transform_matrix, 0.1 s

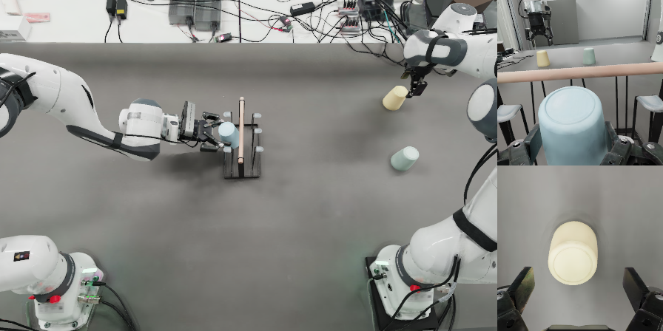R 651 -657 110, -1 -3 -100, -100 3 1, 85. L 446 26 120, 0 -96 -27, -100 1 -1, 68. Camera -69 -8 1029, 40 -3 -92, -3 -100 2
right matrix: -0.029 -1.000 -0.012 0.651 -0.999 0.029 -0.033 -0.657 0.033 0.011 -0.999 0.110; gripper: 0.085
left matrix: -0.016 -1.000 -0.002 0.446 -0.267 0.006 -0.964 0.026 0.964 -0.014 -0.267 0.120; gripper: 0.068

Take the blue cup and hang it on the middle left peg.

right matrix: -0.005 -1.000 -0.003 0.659 -1.000 0.005 -0.006 -0.656 0.006 0.003 -1.000 0.110
left matrix: -0.005 -1.000 -0.004 0.443 -0.317 0.005 -0.949 0.033 0.949 -0.004 -0.317 0.116; gripper: 0.028
